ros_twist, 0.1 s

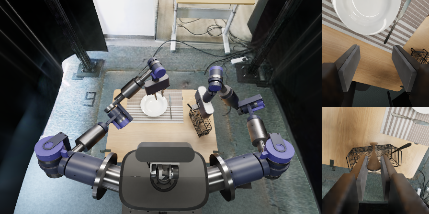R 361 -210 313, 9 6 -99, 96 25 10, 15. L 500 24 243, -9 -11 -99, 44 -90 6, 40. Camera -130 15 1315, 46 0 -89, 1 -100 1

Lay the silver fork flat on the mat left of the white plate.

right_twist: {linear: {x: 0.027, y: 0.050, z: -0.015}, angular: {x: 0.29, y: 0.03, z: -0.10}}
right_gripper: {position: 0.011}
left_twist: {linear: {x: 0.006, y: 0.000, z: 0.009}, angular: {x: -0.04, y: 0.07, z: 0.30}}
left_gripper: {position: 0.039}
